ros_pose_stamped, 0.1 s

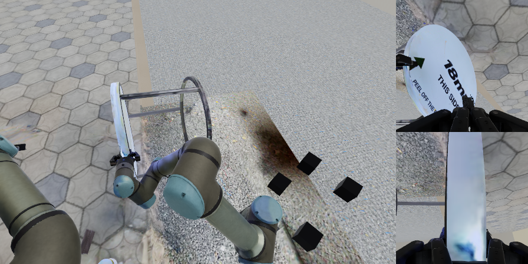R 611 123 456, 86 -19 -47, 27 96 11, 47. L 644 440 716, 46 -55 -70, 77 64 0, 1. Camera -69 118 1321, 53 -34 -77, -54 -84 0
right_pose: {position: {x: 0.6112, y: 0.1233, z: 0.4564}, orientation: {x: 0.145, y: 0.845, z: -0.025, w: 0.515}}
right_gripper: {position: 0.0470}
left_pose: {position: {x: 0.6437, y: 0.4396, z: 0.7162}, orientation: {x: 0.389, y: 0.836, z: -0.164, w: 0.351}}
left_gripper: {position: 0.0008}

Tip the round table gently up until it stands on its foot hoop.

right_pose: {position: {x: 0.6042, y: 0.1253, z: 0.4494}, orientation: {x: 0.146, y: 0.844, z: -0.025, w: 0.516}}
right_gripper: {position: 0.0448}
left_pose: {position: {x: 0.6439, y: 0.4396, z: 0.7162}, orientation: {x: 0.388, y: 0.836, z: -0.164, w: 0.351}}
left_gripper: {position: 0.0004}
